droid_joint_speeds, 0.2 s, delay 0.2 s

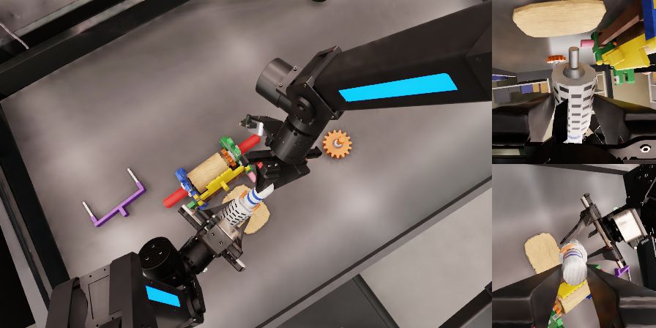R joints 13 143 81 -33 -43 26, 335 -44 202, -24 63 -74, 32 77 56, 27. L joints -12 171 63 68 60 45, 335 23 108, 20 -93 -32, 98 17 13, 46. Camera 298 22 767, 16 -11 -98, -58 -81 -1

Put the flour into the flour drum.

[0.10, 0.16, 0.06, 0.19, -0.01, 0.13, 1.00, 0.00, 0.00, 0.00, 0.00, 0.00, 0.00, 1.00]
